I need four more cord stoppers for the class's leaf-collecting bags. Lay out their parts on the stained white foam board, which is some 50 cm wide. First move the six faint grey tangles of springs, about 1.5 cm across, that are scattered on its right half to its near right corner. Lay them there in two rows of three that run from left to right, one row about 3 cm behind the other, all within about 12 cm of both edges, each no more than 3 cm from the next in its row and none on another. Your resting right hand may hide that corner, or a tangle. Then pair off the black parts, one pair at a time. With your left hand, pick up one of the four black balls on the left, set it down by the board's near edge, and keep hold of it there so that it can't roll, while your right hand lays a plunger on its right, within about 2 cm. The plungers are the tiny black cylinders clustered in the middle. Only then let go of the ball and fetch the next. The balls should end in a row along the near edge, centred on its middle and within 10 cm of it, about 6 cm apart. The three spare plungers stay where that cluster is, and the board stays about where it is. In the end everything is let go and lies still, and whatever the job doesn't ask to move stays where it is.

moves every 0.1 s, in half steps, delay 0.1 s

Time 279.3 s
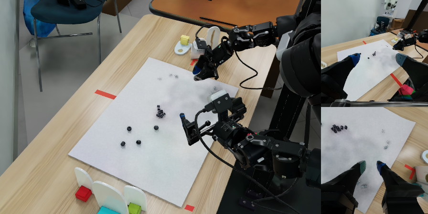C547 R524705483432574500499499600026e608648470 L523665403451518585586492551096e591636333

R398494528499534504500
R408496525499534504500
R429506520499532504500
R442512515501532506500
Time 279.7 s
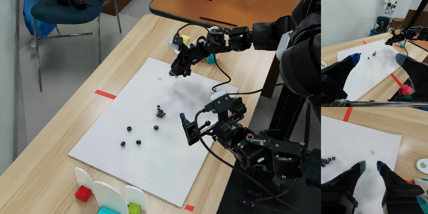C547 R506705488432571517524500597026e591651465 L523665403451518585586492551096e591636333

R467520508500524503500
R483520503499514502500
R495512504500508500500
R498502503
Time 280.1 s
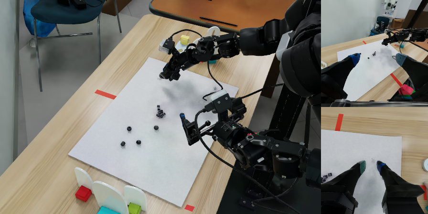C547 R502709488434571525535500594026e583650462 L523665403451518585586492551096e591636333

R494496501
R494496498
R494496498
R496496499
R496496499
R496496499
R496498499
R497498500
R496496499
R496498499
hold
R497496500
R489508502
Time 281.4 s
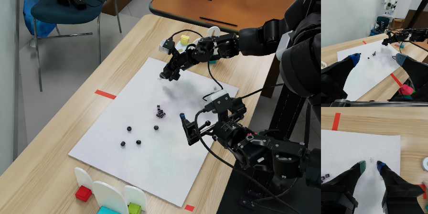C547 R502710489434571526536500593026e582650461 L523665403451518585586492551096e591636333

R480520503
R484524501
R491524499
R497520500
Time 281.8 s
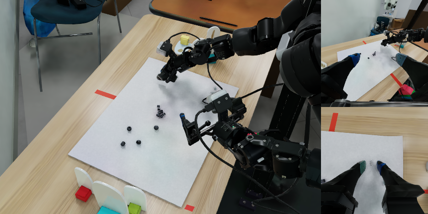C547 R500713490434570526537500593026e577648460 L523665403451518585586492551096e591636333

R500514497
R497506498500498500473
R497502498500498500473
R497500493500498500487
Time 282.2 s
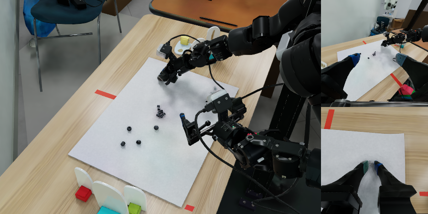C547 R500715491434570527537500593013e573646460 L523665403451518585586492551096e591636333

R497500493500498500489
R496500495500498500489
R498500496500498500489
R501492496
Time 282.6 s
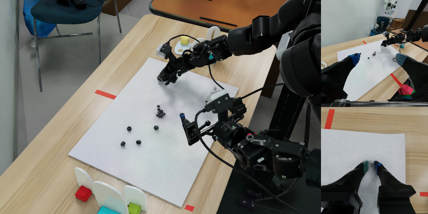C547 R500715490434570527537500593012e574647460 L523665403451518585586492551096e591636333

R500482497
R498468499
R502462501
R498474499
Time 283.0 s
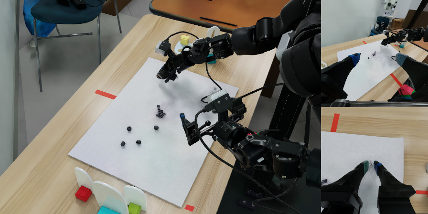C547 R499711489434571525536500593012e577648461 L523665403451518585586492551096e591636333

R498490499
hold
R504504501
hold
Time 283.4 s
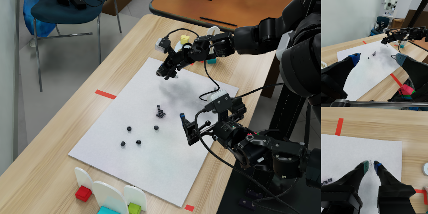C547 R498708489433570525535500594012e580649461 L523665403451518585586492551096e591636333

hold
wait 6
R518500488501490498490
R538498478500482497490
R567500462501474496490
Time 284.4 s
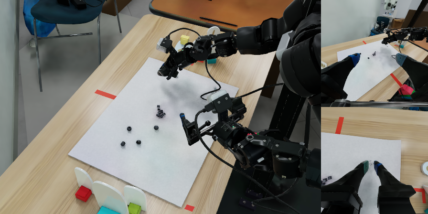C547 R503708488433571522531499595012e586650463 L523665403451518585586492551096e591636333

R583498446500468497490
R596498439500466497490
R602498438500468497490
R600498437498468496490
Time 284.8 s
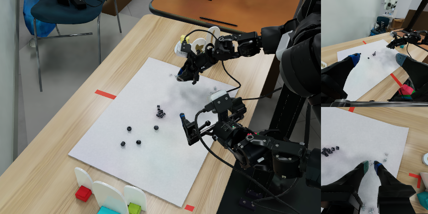C547 R521708479431572508510498600012e605651466 L523665403451518585586492551096e591636333

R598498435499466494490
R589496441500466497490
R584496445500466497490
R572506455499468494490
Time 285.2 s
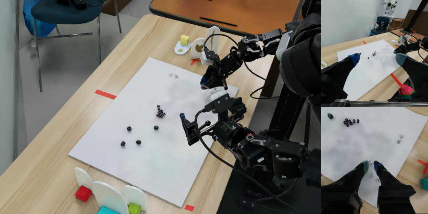C547 R539707468434574492487499599012e620645469 L523665403451518585586492551096e591636333

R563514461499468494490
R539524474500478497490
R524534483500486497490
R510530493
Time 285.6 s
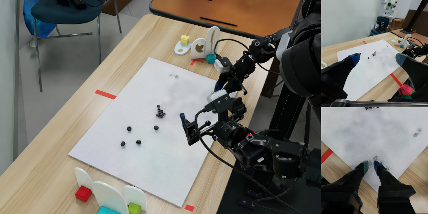C547 R549712462438576481470500595012e625642471 L523665403451518585586492551096e591636333

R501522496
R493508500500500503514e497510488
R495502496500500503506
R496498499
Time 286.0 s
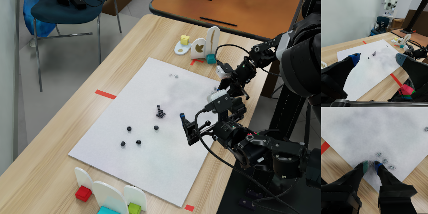C547 R549715462439576480469499595017e624643470 L523665403451518585586492551096e591636333

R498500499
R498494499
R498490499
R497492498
